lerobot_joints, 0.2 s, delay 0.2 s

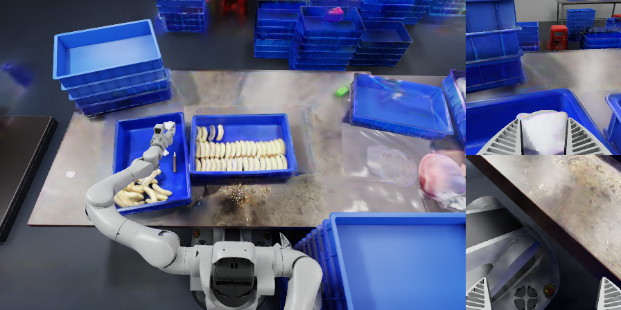R joints -172 22 17 -169 -31 4 50, 139 -200 20, 56 26 -79, 67 -70 24, 119. L joints -49 69 149 -101 -105 -10 21, 753 380 158, 91 -2 -42, -3 -100 -1, 49. Camera -123 16 1330, 51 -1 -86, 2 -100 2
{"right_j1.pos": -171.7, "right_j2.pos": 21.7, "right_j3.pos": 17.4, "right_j4.pos": -169.1, "right_j5.pos": -31.2, "right_j6.pos": 3.8, "right_j7.pos": 50.2, "right_grip.pos": 99, "left_j1.pos": -49.2, "left_j2.pos": 68.6, "left_j3.pos": 149.4, "left_j4.pos": -101.4, "left_j5.pos": -104.7, "left_j6.pos": -9.7, "left_j7.pos": 20.9, "left_grip.pos": 41}

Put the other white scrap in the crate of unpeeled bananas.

{"right_j1.pos": -171.7, "right_j2.pos": 21.7, "right_j3.pos": 17.4, "right_j4.pos": -169.1, "right_j5.pos": -31.2, "right_j6.pos": 3.8, "right_j7.pos": 50.2, "right_grip.pos": 99, "left_j1.pos": -50.5, "left_j2.pos": 69.8, "left_j3.pos": 151.3, "left_j4.pos": -100.4, "left_j5.pos": -104.8, "left_j6.pos": -11.0, "left_j7.pos": 20.4, "left_grip.pos": 38}
